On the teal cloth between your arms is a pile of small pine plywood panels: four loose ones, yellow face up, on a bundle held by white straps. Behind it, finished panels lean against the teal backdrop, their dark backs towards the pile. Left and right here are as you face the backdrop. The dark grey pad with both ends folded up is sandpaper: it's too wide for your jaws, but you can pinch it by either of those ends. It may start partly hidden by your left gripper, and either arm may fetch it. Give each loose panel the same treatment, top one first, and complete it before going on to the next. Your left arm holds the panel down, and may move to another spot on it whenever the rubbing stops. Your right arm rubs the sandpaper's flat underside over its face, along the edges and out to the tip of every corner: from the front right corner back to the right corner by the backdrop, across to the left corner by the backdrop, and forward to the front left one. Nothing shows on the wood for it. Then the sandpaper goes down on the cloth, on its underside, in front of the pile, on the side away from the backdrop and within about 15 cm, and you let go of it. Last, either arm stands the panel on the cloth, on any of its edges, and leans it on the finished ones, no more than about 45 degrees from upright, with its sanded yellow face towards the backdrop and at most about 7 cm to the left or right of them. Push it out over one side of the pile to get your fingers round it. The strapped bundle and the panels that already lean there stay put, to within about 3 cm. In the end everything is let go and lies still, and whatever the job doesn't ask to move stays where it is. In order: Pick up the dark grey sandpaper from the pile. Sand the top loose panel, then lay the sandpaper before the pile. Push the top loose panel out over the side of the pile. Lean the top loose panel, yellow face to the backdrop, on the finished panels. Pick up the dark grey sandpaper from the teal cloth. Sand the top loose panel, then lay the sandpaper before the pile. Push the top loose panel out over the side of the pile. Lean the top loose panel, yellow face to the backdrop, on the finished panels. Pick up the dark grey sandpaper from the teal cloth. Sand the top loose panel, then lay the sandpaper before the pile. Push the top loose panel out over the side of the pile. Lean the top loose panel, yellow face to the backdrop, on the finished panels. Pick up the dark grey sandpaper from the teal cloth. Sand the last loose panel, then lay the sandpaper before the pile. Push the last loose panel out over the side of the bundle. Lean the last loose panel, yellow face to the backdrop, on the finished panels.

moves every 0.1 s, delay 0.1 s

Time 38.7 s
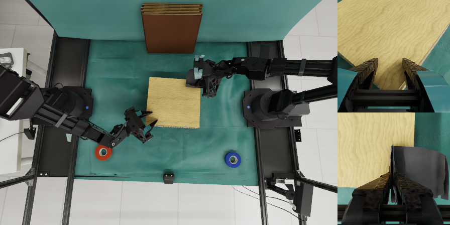C580 R534675308454589497505505600004 L488676272571549550557501418037

R490491507 L497508503
R478491505 L497508503
R464495505 L497508503
R456499503 L497508503
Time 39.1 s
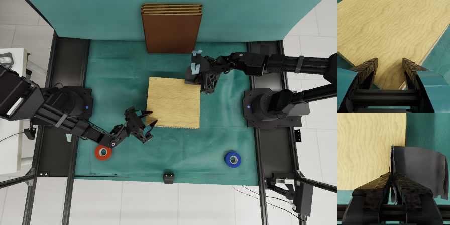C580 R530674311456590498507506600004 L488676272571549550557501418037

R451503500 L497507503
R450505500 L497508504
R450504500 L497508503
R451502500 L497508503
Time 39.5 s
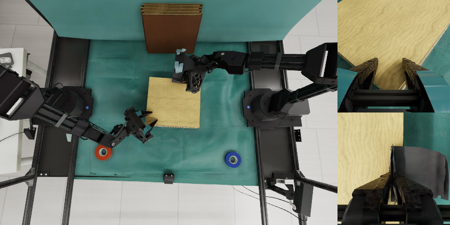C580 R514675313454589498507505600004 L488676272571549550557501418037

R452502498 L497508503
R452502497 L497507503
R453502497 L497508503
R453502496 L497508503
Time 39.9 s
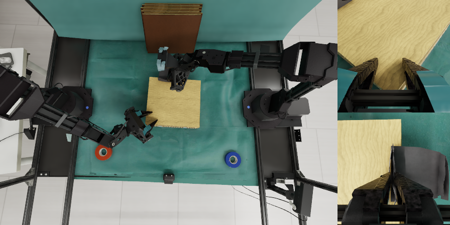C580 R498675314454589499507505600004 L488676272571549550557501418037

R463503494 L497508503
R472503494 L497508503
R482502484505498500498 L497508503
R490501475509498500498 L497508503
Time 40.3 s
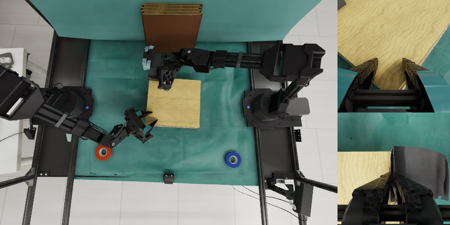C580 R489675315454589501508504600004 L488676272571549550557501418037

R492501460509497500498 L497508503
R493502446506496500498 L497508503
R494501436503495499498 L497508503
R495502432500495499498 L497508503
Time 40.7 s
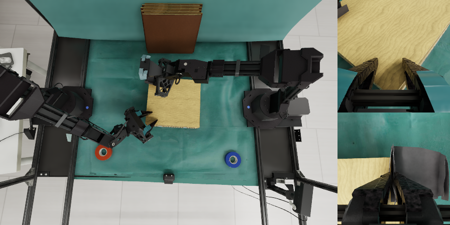C580 R486675306454588510509494599004 L488676272571549550557501418037

R497502440494496500498 L497508503
R498503449488496500498 L497508503
R500493462487497500498 L497508503
R501484469489497500498 L497508504
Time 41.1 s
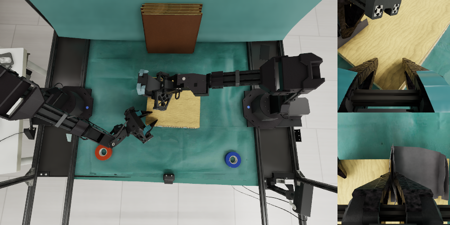C580 R485675293454589501508503600004 L488676272571549550557501418037

R500484477493498500498 L497508503
R498486481496498501498 L497508503
R496490486498498503498 L492503503500501502500
R495495488499498503498 L487499503501503501500
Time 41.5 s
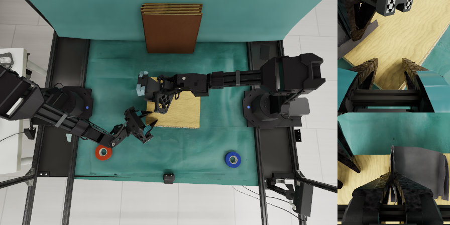C580 R486675289456590496508508599004 L488676272571549550557501418037

R495495490500498503498 L477489502501506498491
R497495492500498503498 L469479501500509495491
R498495494 L465473508503519488486
R498495494 L464472518507526482490
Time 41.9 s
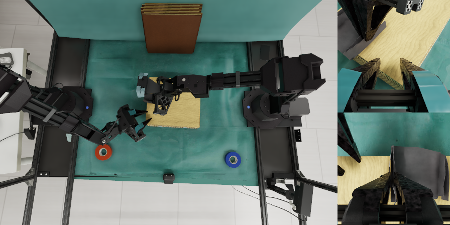C580 R486675288455589496507508599004 L480670273580543542547499412026

R497493494 L469480529507528482489
R498493494 L476489534506524484493
R498493495 L483497527505515491500
R498494495 L485501527503512495494
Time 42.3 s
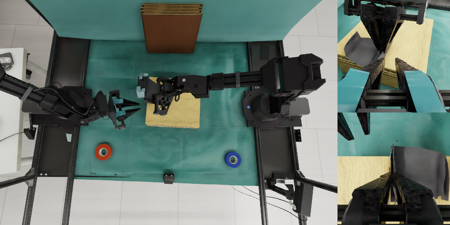C580 R486675288455589496506508599004 L472663283595523520522497402015

R498495497 L488500528500512496495
R499495499 L490503527500507498500
R499495500 L494505529500507501500
R499495501 L496506515500507502500
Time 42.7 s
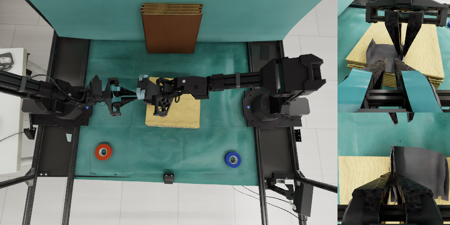C580 R486674286454589495506509599004 L471662290598518508509495401011

R499497502 L497506530499505504500
R500498502 L502505531500509506500
R500499502 L502504530501507506500
R500499502 L503505534503509509500
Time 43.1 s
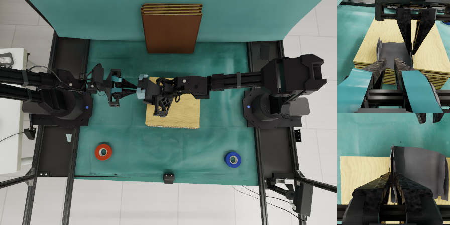C580 R485674286454588495505509599004 L470663302597523501503494400011

L511507531506517514494
L508507529506512512494
L510509530509516515500
L522514518507518514496
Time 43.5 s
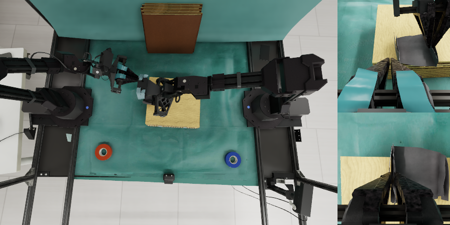C580 R485673286454588495505509599004 L474665310591538484483498401001

L531518515506518513500
L533519504504514509500
L533517496502512506500
L526511494500508503500
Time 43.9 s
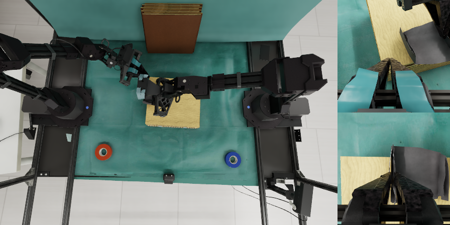C580 R485673286454588495505509599004 L484672314581551470465501406000

L518506496499505501500
L510506499
L505508499
R499505500 L503509499
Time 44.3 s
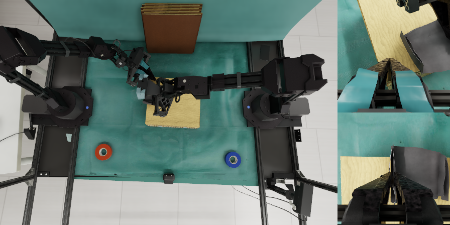C580 R485673286454588495505509599004 L488676313578552466460500408000

R500512500 L502510499
R500511500 L501509498
R501510500 L500508498
R502509500 L499508498
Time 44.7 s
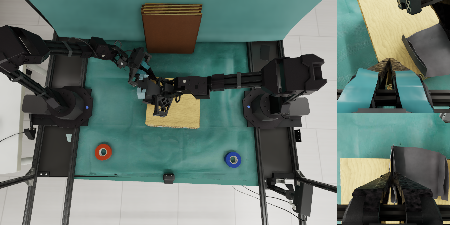C580 R485674287452588495505508600004 L489676313580549466460501408000

R502509500 L498508498
R502509500 L498508498
R502509500 L498508498
R502509500 L498508498
R501506501 L498508498
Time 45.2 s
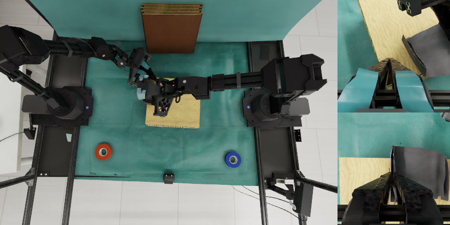C580 R485675286452588495505508600004 L489676313580549466460501408000

R501505500 L498508498
R501505500 L499508498
R501505500 L498508498
R501503500 L498508498
R501503500 L498508498
R501503500 L498508498
R501503500 L498508498
R501503500 L498508498
R501503500 L498508498
R501503500 L498508498
R501503500 L498508498
R501503500 L498508498
R501503500 L498508498
R500503489500499499498 L498508498
R499503478500498499498 L498508498
R498503463501495499498 L498508498
R497503447502493499498 L498508498
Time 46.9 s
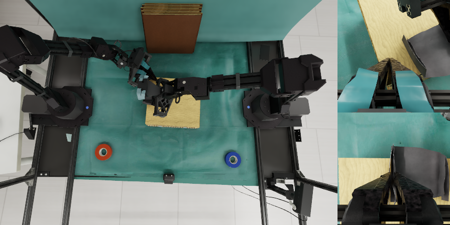C580 R485675286453588496507508599004 L489676313580549466460501408000

R497502432502490499498 L498508498
R498503423502489499498 L498508498
R499502423501489499498 L498508499
R500501426500489499498 L498508498
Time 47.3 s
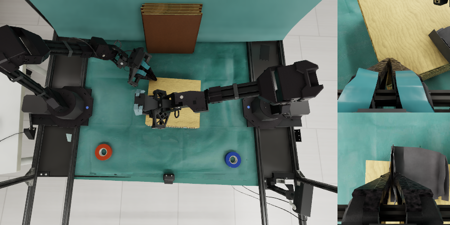C580 R482675270453588496500505600004 L489676313580549466460501408000

R504493427500492499498 L498508498
R507485428500494499498 L498508498499499503500
R519485422500497500498 L498508499
R527485423499501502498 L498508498
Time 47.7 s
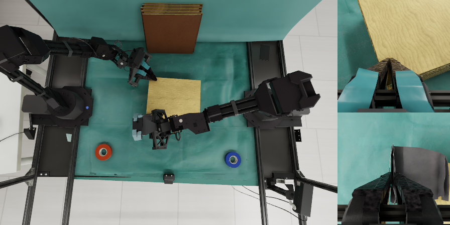C580 R486675248457590494495505600004 L489676313580549466460501408000

R539496439500504503498 L497505498
R550507454500504503498 L496502499
R555515474500503504498 L495497498
R556522488500503504498 L493492498
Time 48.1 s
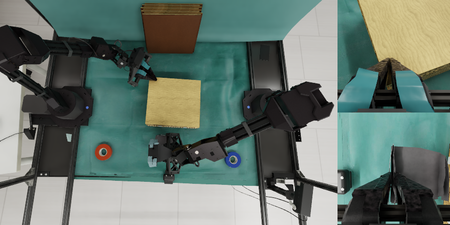C580 R502682231457590497503505600004 L489676313579551465460500408000

R549525495500502504498 L491488494500496501500
R541525497500500504498 L489484491500492500500
R524519496500498504498 L486488483499488499500
R510513495500497503498 L485492476499486499500
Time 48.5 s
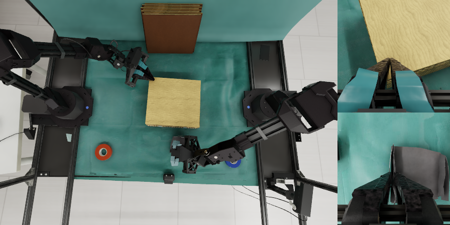C580 R518694231456590500508504600004 L486672311581552472466501406000

R502504495499498503498 L484497473498484499500
R501500496 L483499473498483500500
R501498496500498501528 L483500474498482500500
R501497496500499501528 L482502475498482500500
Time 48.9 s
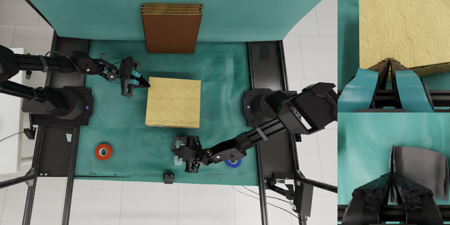C580 R518695231455589498507505600011 L481671302585551488484503401000

R501497496500499501519 L482503476497483501500
R501497496 L483503479496484501500
R501498496 L487503487496488501500
R502493496 L489508489495489501500
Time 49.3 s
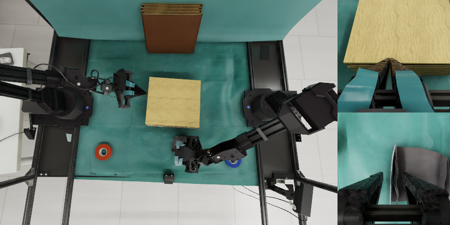C580 R518695231454589498506505600030 L478671294586551501499504400000

R503488498499499502500 L490511491496489501500
R506479498497498503500 L494512491496493501500
R508471498495497505500 L497514494496495501500
R513466500490493506500 L499514500498497501500
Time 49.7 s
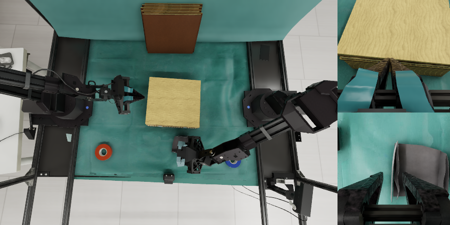C580 R520691230452588496504507600030 L477673292586550508508502400000

R520465502487489507500 L498512500
R522470507485488510500 L498508498
R521476513485490512500 L497506499
R521480513487491515500 L503505498
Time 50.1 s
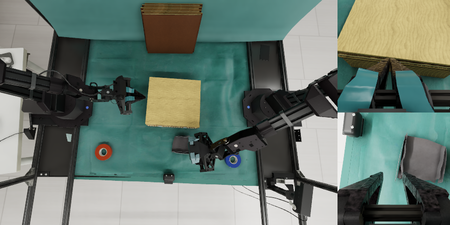C580 R529681231446580474485521597030 L477675292586551508509502400000

R521483513489493516500 L510504498
R521484513493494519500 L517502497
R521485513497494521500 L520500497
R520486515501497522500 L521500497
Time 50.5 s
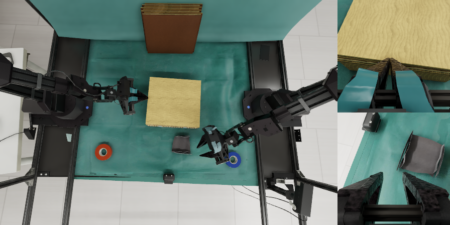C580 R537675235434564460467523592030 L482676292586551508509502400000

R520487517502500522500 L521501496
R521490516506501522505 L520502496
R520492518510501521505 L520503497
R519494520515502520500 L518502497
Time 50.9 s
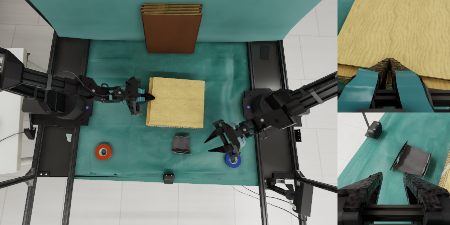C580 R545671240419546463461505592034 L490676292586551508509502400000

R518497523518504519500 L516503497
R516500527523505517500 L510503497
R515502530527506516500 L504503497
R512506535534509513500 L495499498499499500500
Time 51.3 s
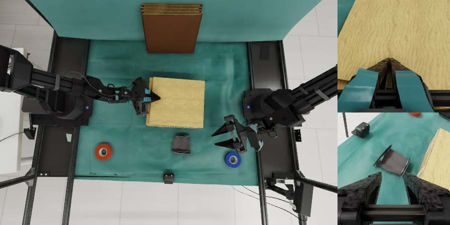C580 R551669248409534476466470589034 L494676292586551508509502400000

R511510538539511510500 L489495498
R508516545547514506500 L479489495498497497514
R505518549553517503500 L472485492498495494507
R504518548554519500500 L466485482499491493513
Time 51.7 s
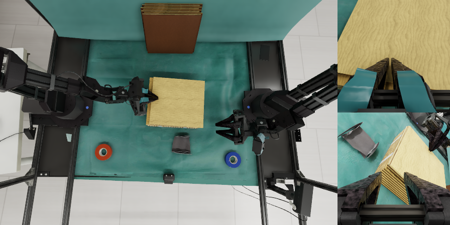C580 R553672263404528507482423561034 L489673291587548511512501401008

R503515542551519498500 L462487473499488494509
R502510532542517497500 L461490469499485497518
R502508526535515497500 L460493470498484501513
R502506518525512498500 L465496477497484505514
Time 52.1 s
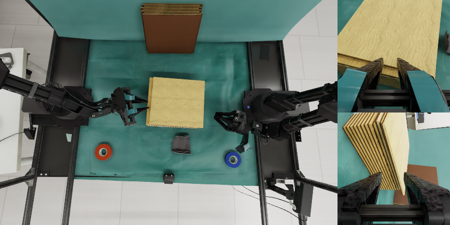C580 R554676275410518539486402513034 L479667280587542524525503403027

R502504514517509499500 L470498483496486508509
R501502510509506500500 L480498490496489507507
R500501507505504500500 L487497493496491505500
R500501505502503500500 L493499496497495502500
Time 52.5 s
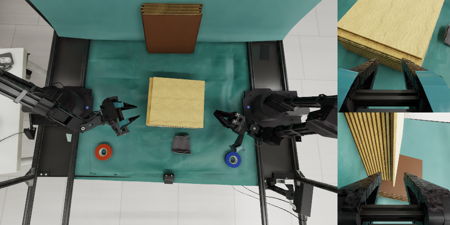C580 R555677277412513546485401500034 L470667275579550534538503407036

R500501505 L497498498
R501501505
R501501505 L500499498
R500500504
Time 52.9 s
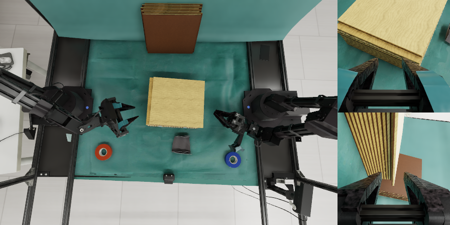C580 R555677277413513547485401499034 L470667275578551535540502408037

L500498499
hold
hold
hold
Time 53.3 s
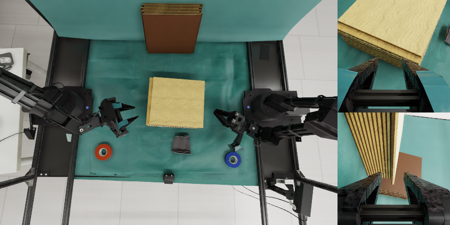C580 R555677278413512548485401499034 L470666274579551535539502408037

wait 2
L503501505500504497496
L505502509501508494500
L508506520501511494487
L510509529502513494489
L511511534502514499482
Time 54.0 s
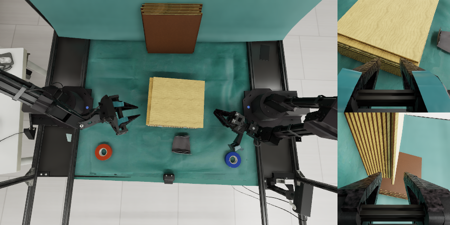C580 R555677278413512548485401499034 L474665278587543523528496404024

L510512533502515503487
L505511524502510504493
L502512521504509507494
L503512518505509509495
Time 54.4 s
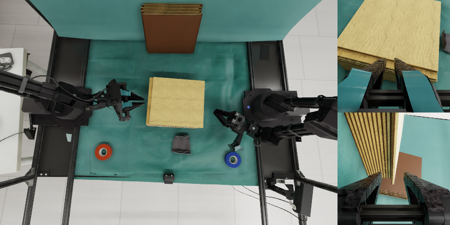C580 R555677278413512548485401499034 L478667286589544510514495401008

L504510520505506509492
L505506517505504506496
L505511509503502504500
L506518505
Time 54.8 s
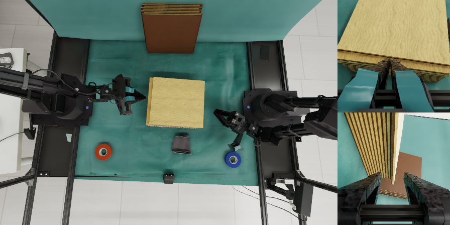C580 R555677278413512548485401499034 L479670291586551507507501400000

L506518505
L506516504
L503510505
L502505505
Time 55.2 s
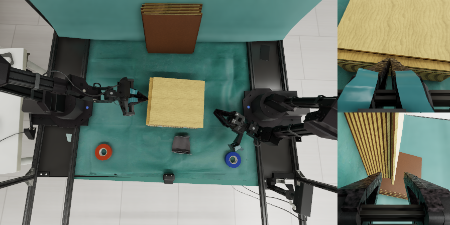C580 R555677278413512548485401499034 L481676290585552506507501400000

L507502504
L513501504
L518501503
L520501502
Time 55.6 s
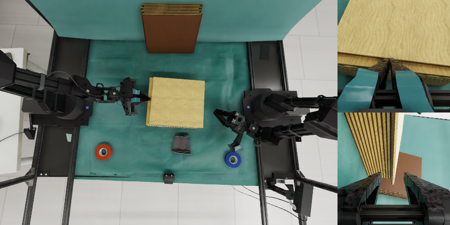C580 R555677278413512548485401499034 L484676291585551507508501400000

L520502502
L520503500
L517503499
L515503499
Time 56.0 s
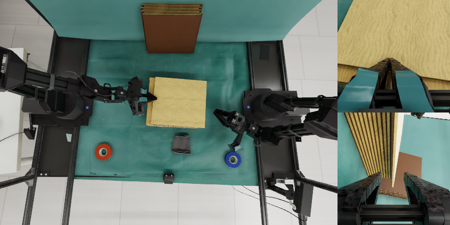C580 R555677278413512548485401499034 L492676291586551508508501400000

L509503500
L504503501
L495499501500499500500
L489496501
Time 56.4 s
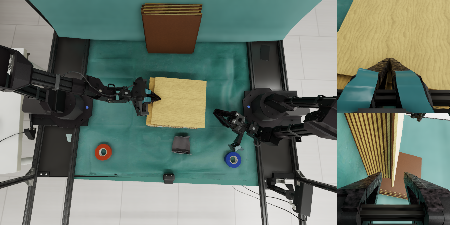C580 R555677278413512548485401499034 L494676291586551508509500400000

L479491499500497497514
L472486496499495495507
L467486485499491494513
L475492487500492496509
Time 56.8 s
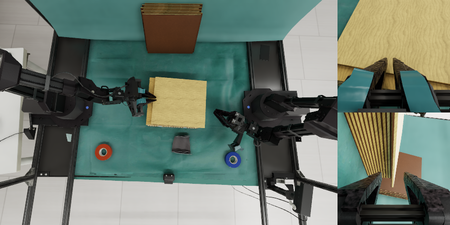C580 R555677278413512548485401499034 L487670289588546512514500401009

L471496480500490496507
L467496479500486499513
L463495474500485502512
L466497478498485506514
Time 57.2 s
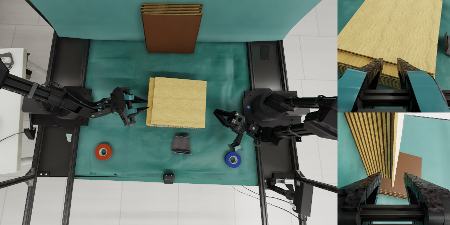C580 R555677278413512548485401499034 L479667279588542524525502403027

L470500484497486509509
L481499492497488508508
L487499494497492506500
L494500497498495503500
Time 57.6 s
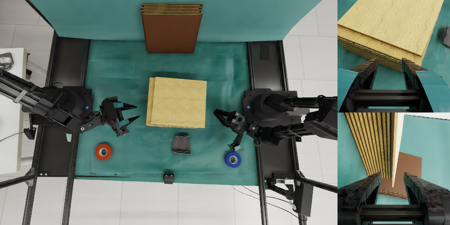C580 R555677278413512548485401499034 L470666274580550534538502407037

L497500499
hold
hold
hold
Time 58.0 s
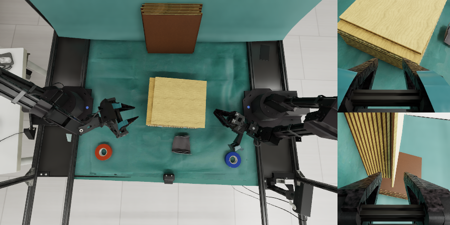C580 R555677278413512548485401499034 L470666274579551535540501408038

hold
L503501504501503498500
L505502507501505495500
L507505515501508494489
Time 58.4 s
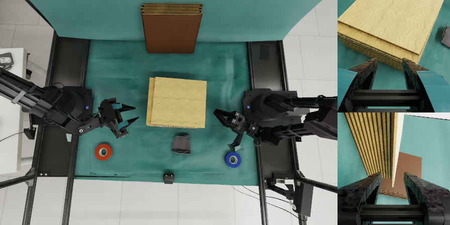C580 R555677278413512548485401499034 L471665274582548532536500407038

L509508523501510494489
L511510529501512496483
L513511531500514499489
L512512531501513503486
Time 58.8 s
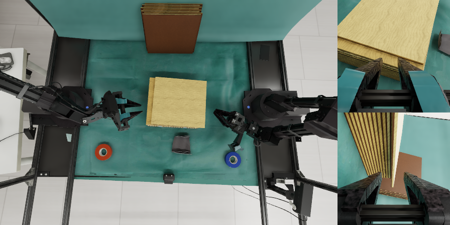C580 R555677278413512548485401499034 L477666281589542519523495403018

L510513530503512507491
L507513525504510509492
L508510520505508508500
L507506514504506506494
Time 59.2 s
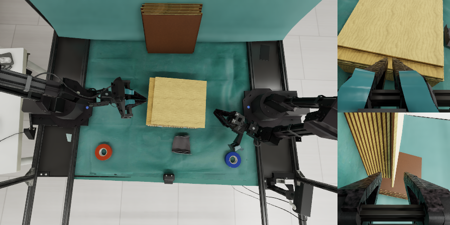C580 R555677278413512548485401499034 L480670289587548508511498401003

L505504511503504505500
L505510508502501503500
L505517506
L506518504
